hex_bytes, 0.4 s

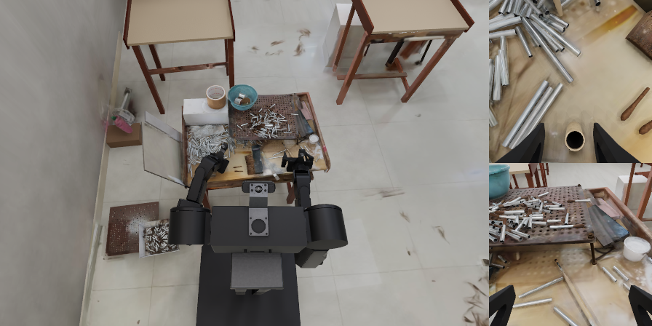R 263 1151 642, -2 33 94, 100 4 1, 99. L -92 1234 637, 31 82 49, 84 0 -54, 42. Camera 1263, 1 89 46, 100 -1 0

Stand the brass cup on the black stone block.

80080080080080080001F8087F67FB7F37F07F8E60
